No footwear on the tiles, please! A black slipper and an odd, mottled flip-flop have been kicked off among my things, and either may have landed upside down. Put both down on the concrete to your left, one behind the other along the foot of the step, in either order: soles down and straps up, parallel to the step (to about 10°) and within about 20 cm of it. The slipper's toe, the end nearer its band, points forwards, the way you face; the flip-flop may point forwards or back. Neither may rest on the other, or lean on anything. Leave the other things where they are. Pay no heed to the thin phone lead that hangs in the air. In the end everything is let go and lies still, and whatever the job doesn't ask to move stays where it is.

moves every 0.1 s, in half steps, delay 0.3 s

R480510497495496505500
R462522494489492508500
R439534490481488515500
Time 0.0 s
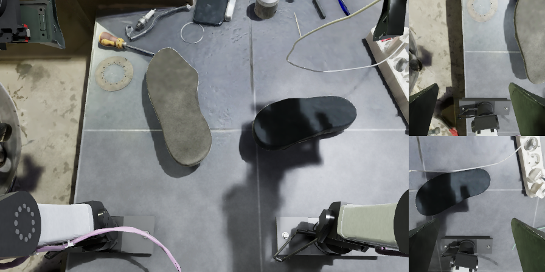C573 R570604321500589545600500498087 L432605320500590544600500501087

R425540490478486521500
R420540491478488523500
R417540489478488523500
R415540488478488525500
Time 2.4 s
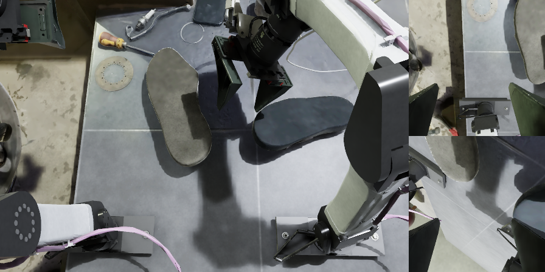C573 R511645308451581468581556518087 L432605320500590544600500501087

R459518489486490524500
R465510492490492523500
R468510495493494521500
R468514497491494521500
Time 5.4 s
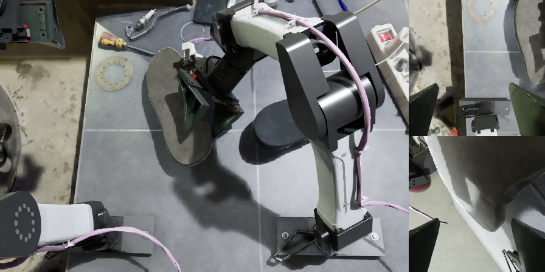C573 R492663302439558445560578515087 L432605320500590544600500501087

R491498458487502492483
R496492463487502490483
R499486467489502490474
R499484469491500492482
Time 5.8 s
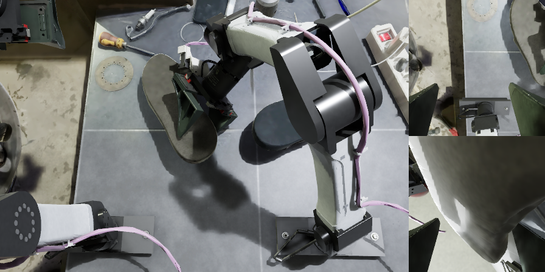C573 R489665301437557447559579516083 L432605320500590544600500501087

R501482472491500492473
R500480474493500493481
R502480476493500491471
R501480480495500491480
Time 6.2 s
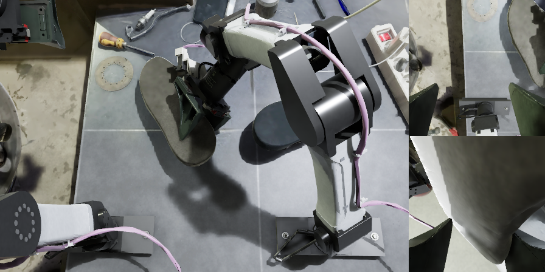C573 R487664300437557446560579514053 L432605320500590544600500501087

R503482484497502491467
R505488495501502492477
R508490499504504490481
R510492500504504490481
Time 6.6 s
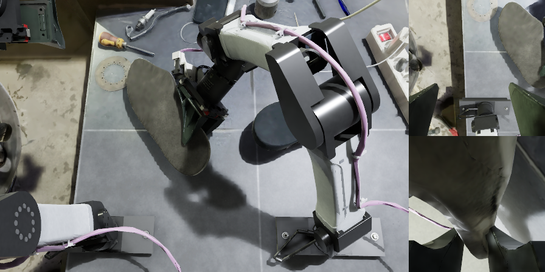C573 R486662297438554443559580511021 L432605320500590544600500501087

R512494500504504490482
R512482500504504490490
R512472498504502490490
R511448496502500490484
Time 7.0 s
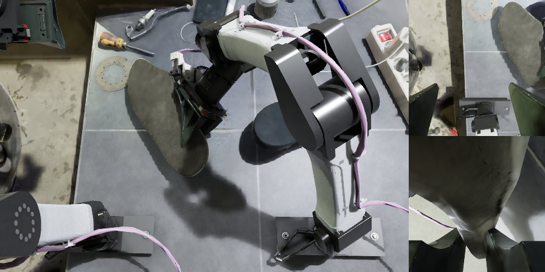C573 R486661296438553443559580511019 L432605320500590544600500501087

R508428499501500492485
R503444507507500497486
R496462512511500506487
R492474511509500509487
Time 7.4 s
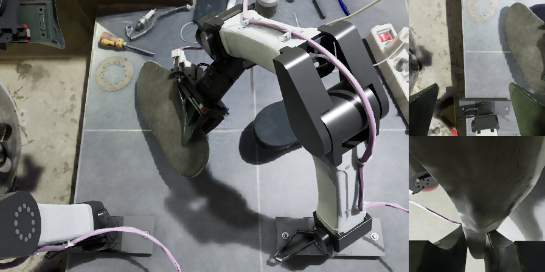C573 R487655295440555442563577508014 L432605320500590544600500501087

R492478509507500509487
R491476509506500511490
R491478509506500511490
R493480505506500511490
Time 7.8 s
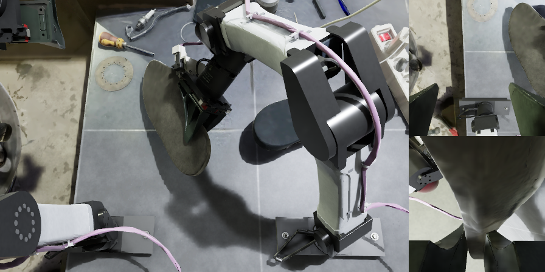C573 R488652295443558442566574509014 L432605320500590544600500501087

R493482503505500509490
R494486501503500509490
R494494501501500506490
hold
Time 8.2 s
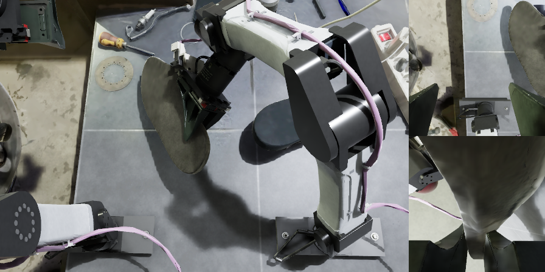C573 R488651296442559444565575511014 L432605320500590544600500501087

hold
hold
hold
hold
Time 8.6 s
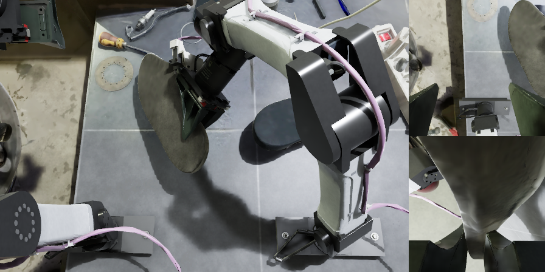C573 R487649296440557444563577511014 L432605320500590544600500501087

R502502498506496499490
R504504499514494500490
R508508499528488501490
R515512496538484500490
R520518491543480495490
R522526487544480491490
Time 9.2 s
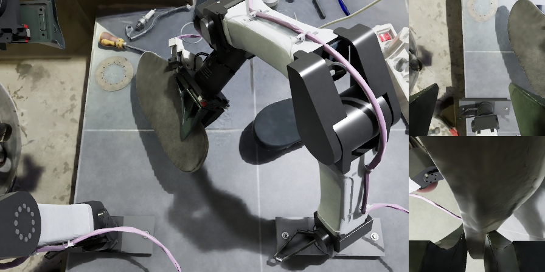C573 R487649297439558446561578515014 L432605320500590544600500501087

R524530492544480489490
R525532494544480489490
R524532500547480487490
R524532502547482487490
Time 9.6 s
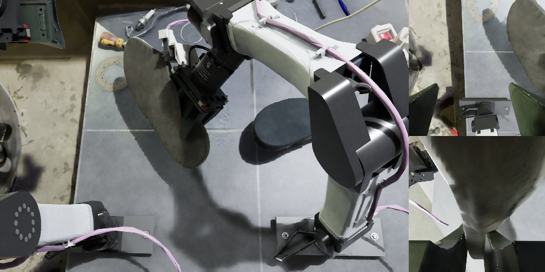C573 R487648297441568456555574539014 L432605320500590544600500501087

R524530504547482485490
R525530506547484485490
R525530510547484483490
R524530512547484483490
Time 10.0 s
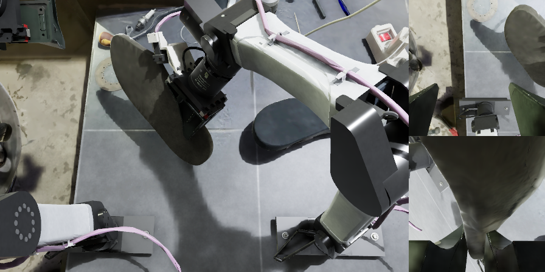C573 R488649297444577469549561562014 L432605320500590544600500501087

R524532516550484482490
R523532518550484482490
R525530518550486480490
R525530520550486480490
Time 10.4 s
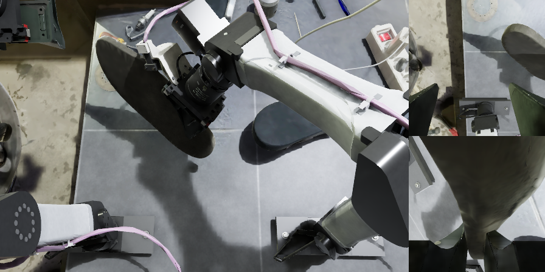C573 R488650299447583484542542580014 L432605320500590544600500501087

R527530523550488478490
R526530527550488478490
R526530528550488478490
R526528528551488476490
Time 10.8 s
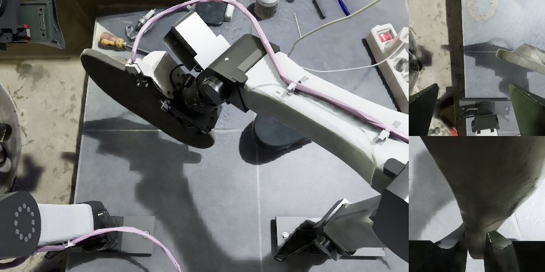C573 R488651300449586501533519592014 L432605320500590544600500501087

R528526529552488476490
R527526531553490474490
R529524533553490474490
R527524533553492472490
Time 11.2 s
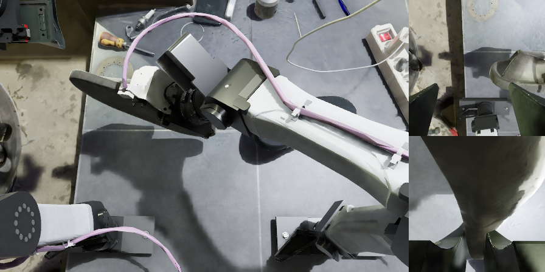C573 R488653303451586517523494597014 L432605320500590544600500501087

R529522533553492472490
R529520533553492472490
R529518535553494470490
R527516535553494470490
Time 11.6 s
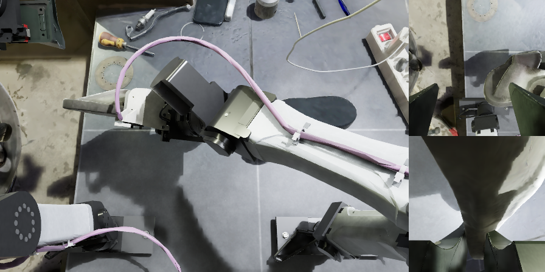C573 R487654305452582533511469594014 L432605320500590544600500501087

R527514533553494470490
R531514533554496468490
R531512531554496468490
R529512531554498468490
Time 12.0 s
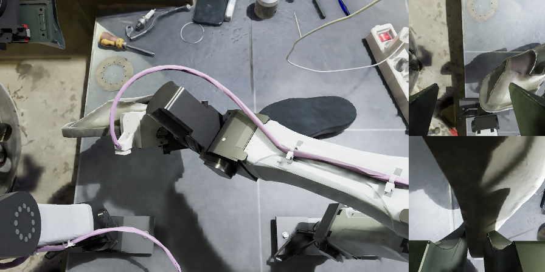C573 R486655308453574548498445584014 L432605320500590544600500501087

R532512529554500466490
R532516527552502464490
R537524524551504460490
R539532521551506460490
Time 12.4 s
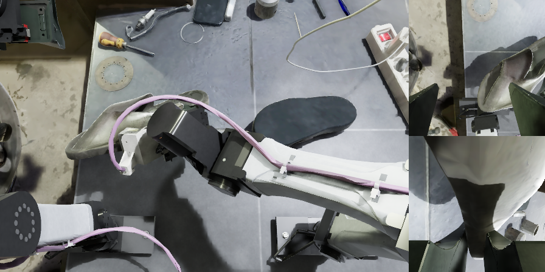C573 R484654312452562562488426566014 L432605320500590544600500501087

R542546517538508464490
R544560513525512468490
R545562509514514474490
R539558506509514479490
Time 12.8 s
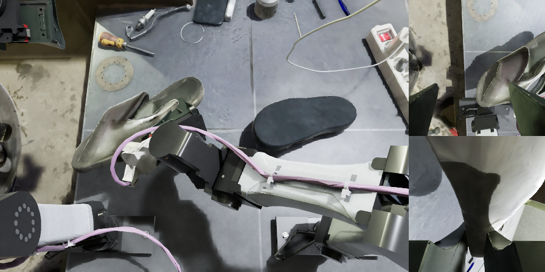C573 R483653314452548573478413543014 L432605320500590544600500501087

R536548504508514485490
R536544504506516487490
R536544502504516486490
R536544504504516488490
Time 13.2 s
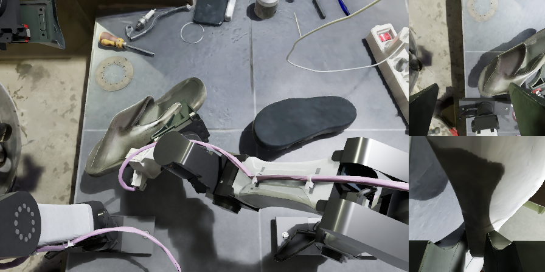C573 R484658315454546576471411536014 L432605320500590544600500501087

R536544502504516490490
R538544502502516490490
R538538502502516488490
R538530502502516490490
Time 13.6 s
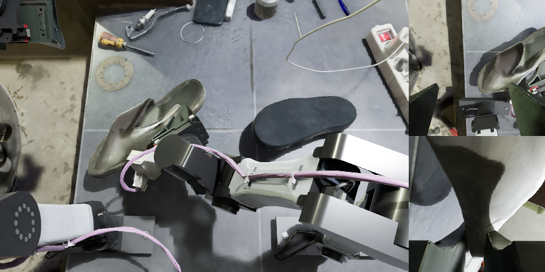C573 R483661316454545577470411535014 L432605320500590544600500501087

R536526502504516490490
R536526502503516492490
R536526502504516490490
R536528502502514490490
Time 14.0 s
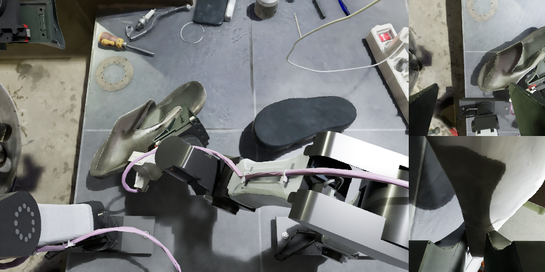C573 R484663316455546577469411535014 L432605320500590544600500501087

R532522503501514492490
R524510504503512496490
R514502504502508500490
R508500503
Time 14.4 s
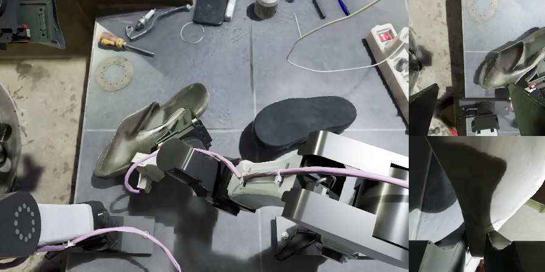C573 R486665315458547578467412535014 L432605320500590544600500501087

hold
hold
hold
hold
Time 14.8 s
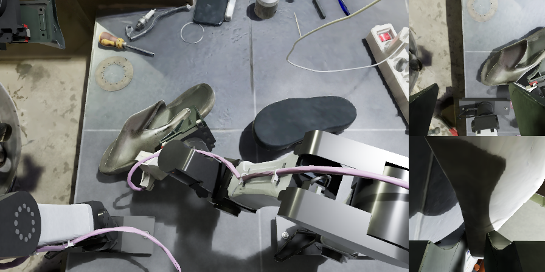C573 R488666316462546580468412536014 L432605320500590544600500501087

R506512501500500500514 L512510500498508502500
R510522504 L523522498493514503500
R520528499498500498512 L541542497489526506500
R527530496497498493500 L556554495486536510500
R523522498497498493500 L544542493491530509500
R527516494497498493500 L542540491492530509500
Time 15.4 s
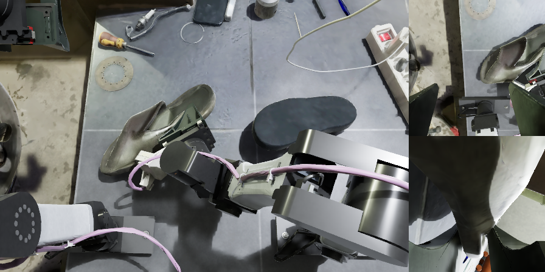C573 R488667316461544580471411535027 L434607320501591541600500498087

R532512489 L544544491492532511500
R530506491 L540538490492528509500
R527494486500498500507 L542544491491530509500
R524486480501498504507 L548548494490532511500
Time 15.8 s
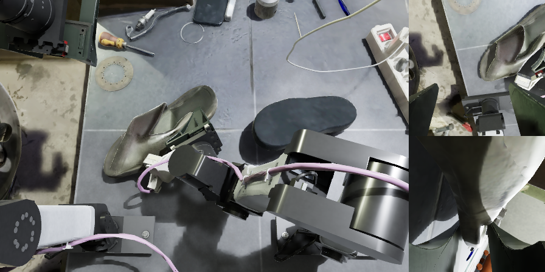C573 R493670314462546580469412536028 L442616320504594534598502481087

R522488479 L546548493491530509500
R524480476502498502507 L547552496491530509500
R523468469502498502507 L549560496488530510500
R523464471 L550560494486530510500
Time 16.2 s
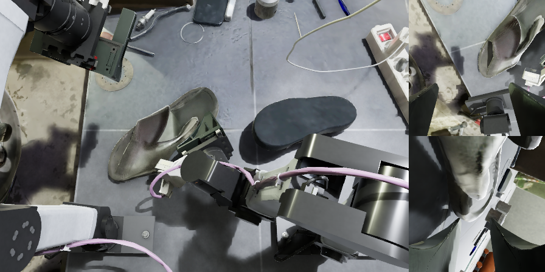C573 R498671312463547580468413537035 L451623319506596528594504465087

R523448469500500502508 L550564494484530512500
R528438466498502500508 L552566494484532512500
R522430467501502506505 L549564496486530510500
R523442459498506512538 L548564494486528510500
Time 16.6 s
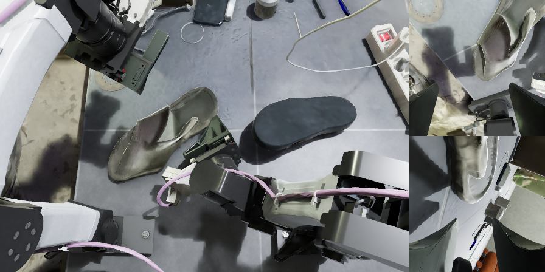C573 R502667307462547580467413536043 L459630318507597522587505450087

R533462447494508509538 L548562494486528510500
R536466439494512513521 L550562492486530510500
R519466460497514518500 L534550493489522508500
R524458467495520519500 L534550493489522508500
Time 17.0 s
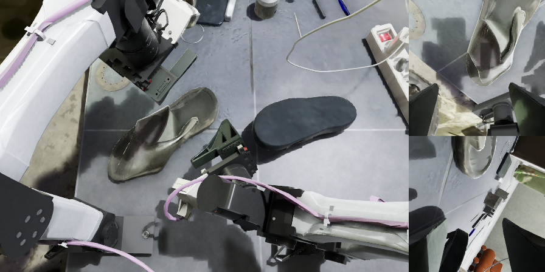C573 R509661300465551578463416539076 L468639318505599515578505437087

R536454463490524515500 L541552495489524508500
R541450458487526516500 L548560494489528508500
R524456467490524525500 L537550494489524506500
R518470491494522525500 L532542493491520507500
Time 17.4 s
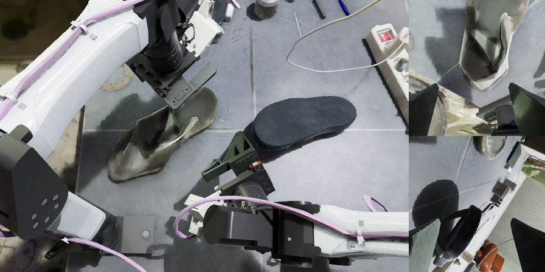C573 R517658291471556578461419543086 L475646317504600509570504428087

R521480509497516520500 L529540495491520505500
R523484518498512512500 L531538497493518505500
R527490519500508502500 L527532498493516503500
R528498517501504494500 L524526500496514501500
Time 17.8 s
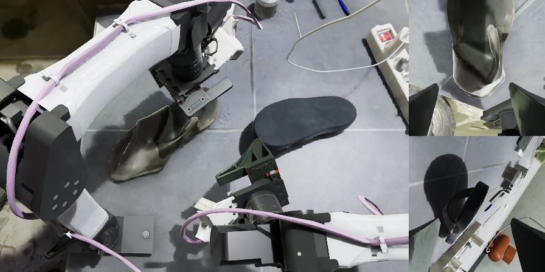C573 R523654287476558578469419550086 L481653316501600504561503421087

R526504512500500490500 L522520502498512502500
R525504510500498490500 L522518504498512502500
R523504510498498489500 L522518504498510502500
R523506510498498489500 L521516505498510500500
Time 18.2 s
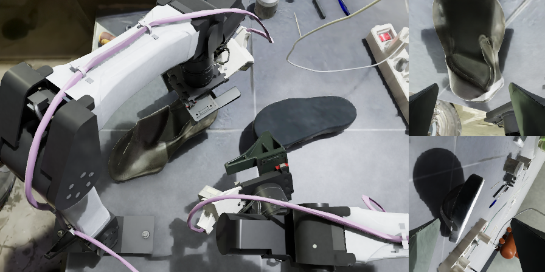C573 R526652290478556580478417552086 L485658316499600501556501417087

R519508507496498489500 L523512508500510498500
R514510504496496489500 L521506509500508498500
R508510499495494491500 L517504509500506498500
R506510499497494493500 L515502508
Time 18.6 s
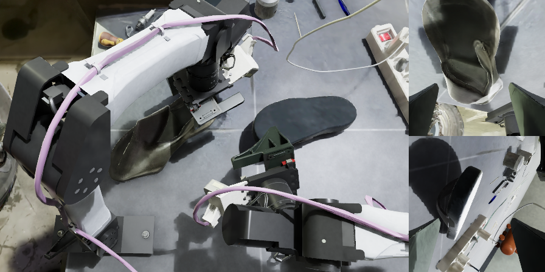C573 R529651292480556581479417552086 L486660315497600498553500415087

R504508499497496493500 L513502508
R504508499497496493500 L513502508
R504506499497496493500 L511502506
R504506499497496493500 L508502503
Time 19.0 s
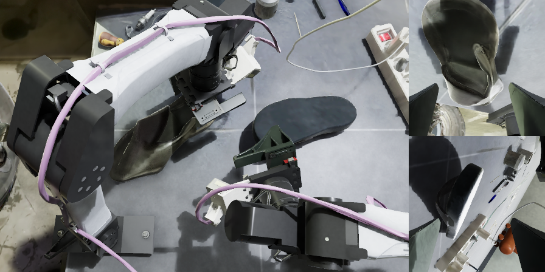C573 R530652292480556581477417552086 L487661315497600498552500415087

R504504499 L506500503
R504504499 L506500501
hold
hold
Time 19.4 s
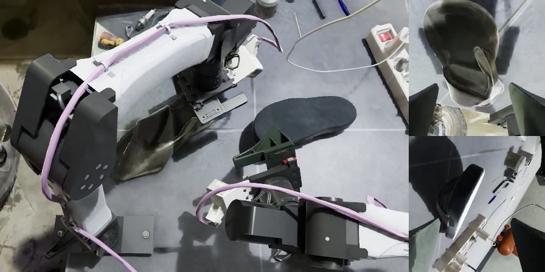C573 R530652292480557580475418552086 L488661316497600499551500414087

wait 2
R504512511 L494514511500486498500
R507524521 L486526522500474498500
R503530529 L476540522498466500500
R498528528499494494500 L469544519495462503500
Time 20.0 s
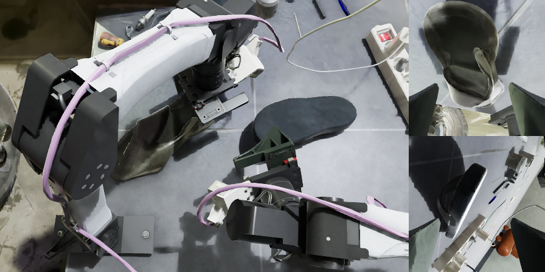C573 R531653292480558579474419553086 L489661316498600499550500413087

R493520519497492491500 L473538506495470503500
R492516515497490491500 L477538490493480505500
R490514513499492496500 L479536482493488505500
R492514511499494496500 L475538480493490505500
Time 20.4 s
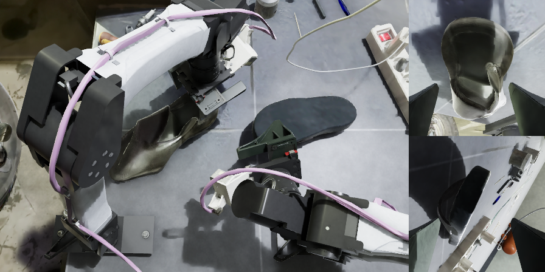C573 R532657297481557580478418553086 L488666322500600501561501421087

R492514509499494496500 L475536480493492505500
R492512509 L475534480493492505500
R495508505 L477528482493492505500
R495508507 L477522482493492505500
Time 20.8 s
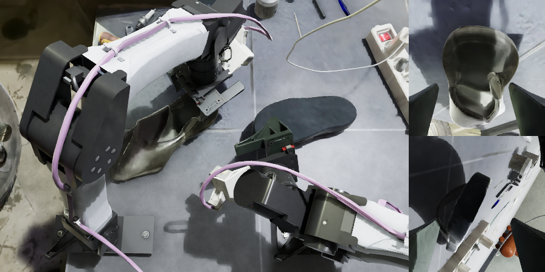C573 R531659299480557580477418552086 L487670322500600502564501423087

R494510511 L478516484493492505500
R494512511 L478514484493494505500
R495510505 L480514485493494505500
R498506502 L480514485493494505500
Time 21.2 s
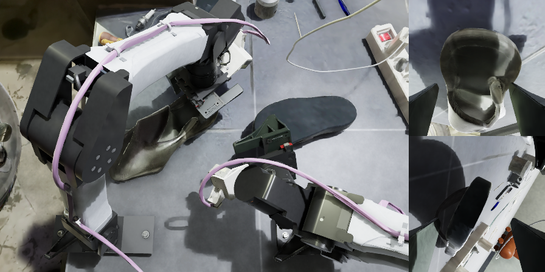C573 R530660301479557580476418552086 L487672322500600502564501423087

R498504500 L484512487495494505500
L489508492
L495504495
L496500497
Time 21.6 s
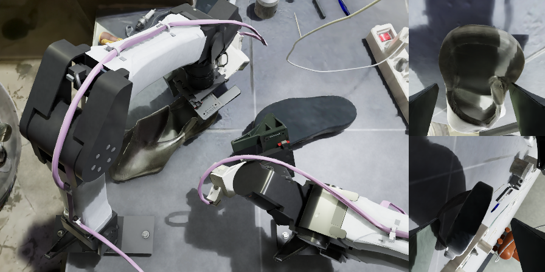C573 R530661302480558579474419553086 L485673320499600500565501424087

hold
hold
hold
hold
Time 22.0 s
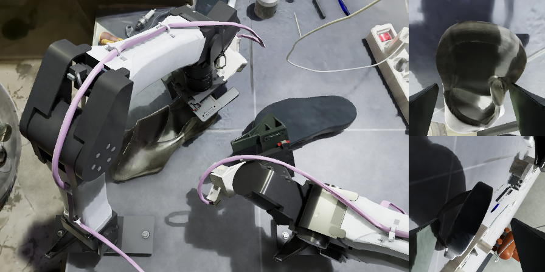C573 R530661302480558579474419552086 L485673320498600499567500425087

R500502500498500500484 L492498497
R500502502498500500484 L487498492
R497500504500500500474 L484496487
R497496506500500502482 L484490489
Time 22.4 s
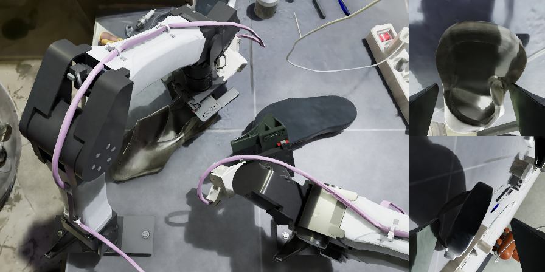C573 R530662302480558579474419553083 L485674319498600499567500425087

R495496505502500502473 L484484489505500495500
R495496505502500500482 L479486482
R495494507502500500474 L479486482505502497500
R497494508500500500483 L477484480505504497500
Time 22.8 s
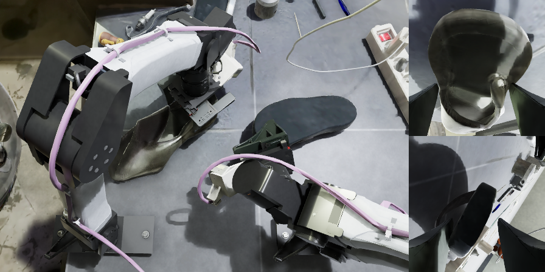C573 R530662302480559578474420553050 L482675317497600496567500426087

R497492506502500500470 L486484488505504497500
R495492503502498500478 L492484497505504497500
R493492503502498500484 L501484504507504497500
R493492503502498500484 L503484505507504497500
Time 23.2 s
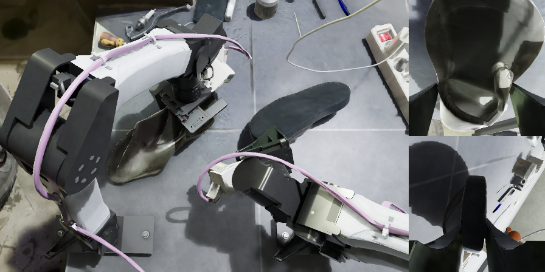C573 R530663303481559579474420554019 L478675313497600496568500427087

R495492503502498500484 L503484505507502495500
R495492503 L503484505507502495483
R495494503 L503484507505502497483
R495494503 L505488509505502497488
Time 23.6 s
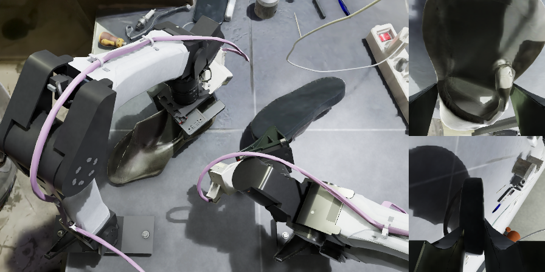C573 R530663303481559579474420554016 L477675312496600496568499427087

R496494501 L505492507505502497490
R498494502 L503492507502502498490
R498494502 L503494505502500498490
R498480502 L503482505
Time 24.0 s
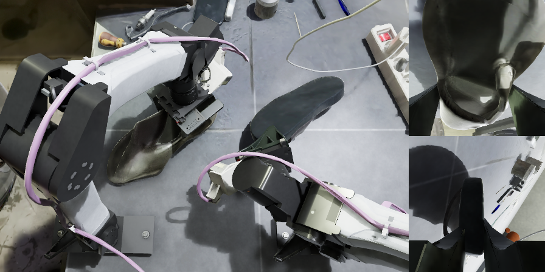C573 R529663303480559578473420553015 L477674312497600497567500426081

R498468502 L503468505
R497436504 L505434507
R493406507505502507490 L508408511
R488416510507504509490 L511426518507500495490
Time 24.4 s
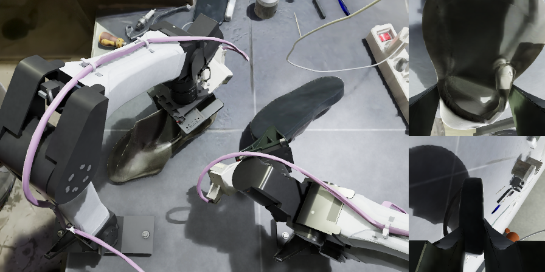C573 R530662302480560578472421554015 L477673312497600498567500426081

R491446509507504509490 L511460518507500495490
R499478506504504503490 L507490509
R504486503 L502496502
R503484505 L503498505
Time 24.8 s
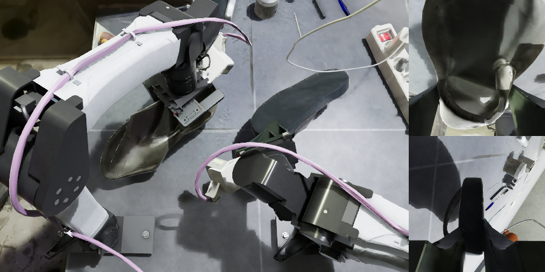C573 R529653302479560577473421554015 L477662313498600499567500426081

R501484504 L503498505
R501484504506504503490 L503498505
R501488504504504503490
R504492503
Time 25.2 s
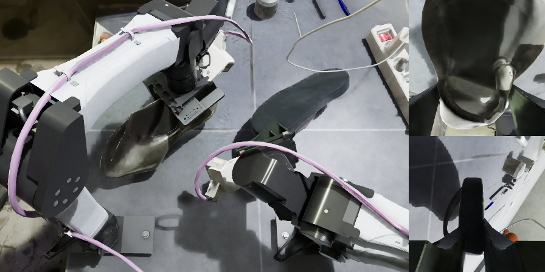C573 R529652302479560577472421554015 L478661313498600499567501426081

R504492503 L500504500
R504496503 L500506500
L500506500
L500504498
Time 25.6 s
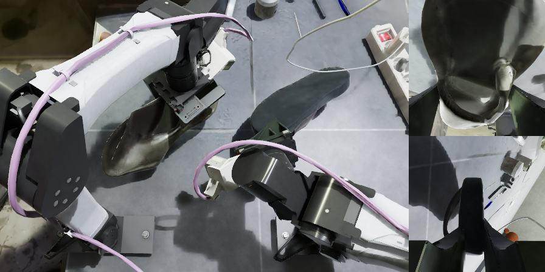C573 R529651303479559578474420554015 L478660314499600500567501426081

hold
hold
hold
R498488502495502505490 L479498493
